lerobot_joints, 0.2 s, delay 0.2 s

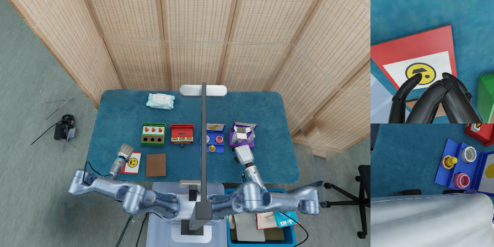R joints 0 -73 13 -113 -95 65 -34, 303 -246 170, 23 44 -87, 89 27 38, 32, tips -8 96 115, -25 121 141, -25 80 84, -39 82 69, -57 80 62. L joints -15 -68 -5 -92 72 51 40, 315 400 40, -8 -24 -97, 96 -28 0, 33, tips 27 92 116, 56 119 141, 46 80 85, 53 84 62, 67 80 48. Camera -134 30 1366, 47 1 -88, 3 -100 0
{"right_j1.pos": 0.3, "right_j2.pos": -73.0, "right_j3.pos": 13.1, "right_j4.pos": -113.4, "right_j5.pos": -95.3, "right_j6.pos": 64.9, "right_j7.pos": -34.1, "right_grip.pos": 30, "right_thumb_x.pos": -8.0, "right_thumb_y.pos": 96.4, "right_thumb_z.pos": 115.5, "right_index_x.pos": -24.9, "right_index_y.pos": 121.1, "right_index_z.pos": 141.3, "right_middle_x.pos": -24.6, "right_middle_y.pos": 80.2, "right_middle_z.pos": 83.5, "right_ring_x.pos": -39.3, "right_ring_y.pos": 82.2, "right_ring_z.pos": 69.3, "right_little_x.pos": -56.7, "right_little_y.pos": 79.8, "right_little_z.pos": 61.6, "left_j1.pos": -15.1, "left_j2.pos": -68.1, "left_j3.pos": -5.5, "left_j4.pos": -91.6, "left_j5.pos": 71.9, "left_j6.pos": 51.0, "left_j7.pos": 40.3, "left_grip.pos": 33, "left_thumb_x.pos": 27.4, "left_thumb_y.pos": 92.2, "left_thumb_z.pos": 116.4, "left_index_x.pos": 56.2, "left_index_y.pos": 118.6, "left_index_z.pos": 140.6, "left_middle_x.pos": 46.2, "left_middle_y.pos": 79.8, "left_middle_z.pos": 84.6, "left_ring_x.pos": 53.2, "left_ring_y.pos": 84.4, "left_ring_z.pos": 62.1, "left_little_x.pos": 66.8, "left_little_y.pos": 80.3, "left_little_z.pos": 48.2}

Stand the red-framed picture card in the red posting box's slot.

{"right_j1.pos": 0.3, "right_j2.pos": -73.0, "right_j3.pos": 13.1, "right_j4.pos": -113.4, "right_j5.pos": -95.3, "right_j6.pos": 64.9, "right_j7.pos": -34.1, "right_grip.pos": 36, "right_thumb_x.pos": -7.8, "right_thumb_y.pos": 96.8, "right_thumb_z.pos": 114.7, "right_index_x.pos": -24.9, "right_index_y.pos": 121.0, "right_index_z.pos": 141.3, "right_middle_x.pos": -24.6, "right_middle_y.pos": 80.2, "right_middle_z.pos": 83.5, "right_ring_x.pos": -39.2, "right_ring_y.pos": 82.2, "right_ring_z.pos": 69.3, "right_little_x.pos": -56.7, "right_little_y.pos": 79.8, "right_little_z.pos": 61.6, "left_j1.pos": -14.6, "left_j2.pos": -70.8, "left_j3.pos": -5.1, "left_j4.pos": -88.7, "left_j5.pos": 72.6, "left_j6.pos": 51.6, "left_j7.pos": 39.7, "left_grip.pos": 38, "left_thumb_x.pos": 27.4, "left_thumb_y.pos": 92.3, "left_thumb_z.pos": 116.3, "left_index_x.pos": 56.1, "left_index_y.pos": 117.7, "left_index_z.pos": 140.3, "left_middle_x.pos": 46.2, "left_middle_y.pos": 79.8, "left_middle_z.pos": 84.6, "left_ring_x.pos": 53.2, "left_ring_y.pos": 84.4, "left_ring_z.pos": 62.1, "left_little_x.pos": 66.8, "left_little_y.pos": 80.3, "left_little_z.pos": 48.2}
